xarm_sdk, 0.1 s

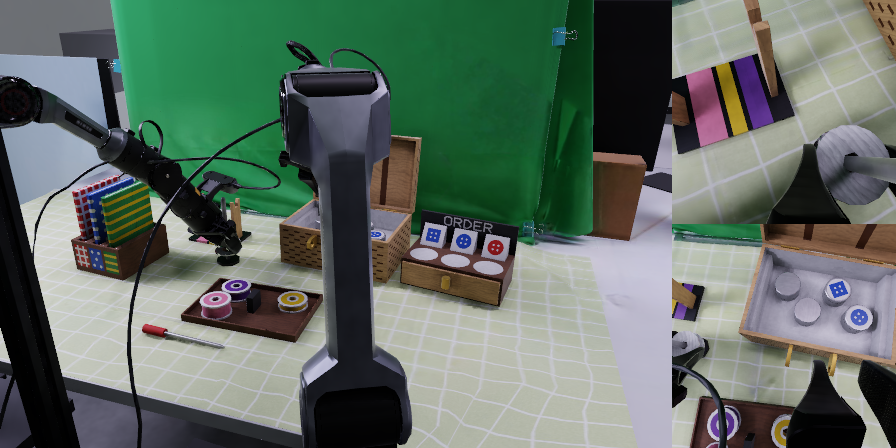R 447 -107 185, 54 7 -84, 12 -99 0, 30. L 458 114 42, 54 -21 -81, -37 -93 -1, 49. Camera -370 -413 490, 87 31 -39, 34 -94 0
right.set_servo_cartesian([447.1, -107.4, 184.7, -179.7, -33.1, 7.0])
right.set_gripper_position(255)
left.set_servo_cartesian([458.4, 113.7, 42.5, -179.5, -35.7, -22.0])
left.set_gripper_position(418)

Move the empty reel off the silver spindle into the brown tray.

right.set_servo_cartesian([468.1, -126.6, 195.9, -180.0, -32.5, 7.8])
right.set_gripper_position(260)
left.set_servo_cartesian([457.1, 114.1, 49.7, -179.8, -35.4, -21.5])
left.set_gripper_position(339)
